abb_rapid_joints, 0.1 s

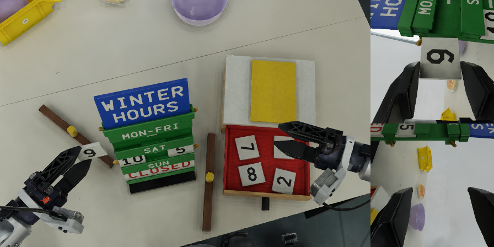R joints -38 -110 61 9 -22 -68 -48, 245 -204 217, 55 83 -13, 21 1 98, 57. L joints -14 51 12 -5 2 -44 -40, 295 135 211, 55 -84 -3, -20 -10 -97, 41. Camera 77 9 939, 30 -8 -95, -24 -97 0
T_ROB_R: MoveAbsJ [-38.4,-110.4,60.9,9.0,-21.9,-67.7,-48.1], vmax, fine, tool0;
T_ROB_R: g_MoveTo 57.0;
T_ROB_L: MoveAbsJ [-14.3,51.5,11.6,-5.2,1.8,-44.0,-39.7], vmax, fine, tool0;
T_ROB_L: g_MoveTo 41.3;

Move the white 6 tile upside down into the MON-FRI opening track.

T_ROB_R: g_MoveTo 58.4;
T_ROB_L: MoveAbsJ [-12.8,47.1,11.6,-7.2,4.5,-42.3,-36.5], vmax, fine, tool0;
T_ROB_L: g_MoveTo 0.0;
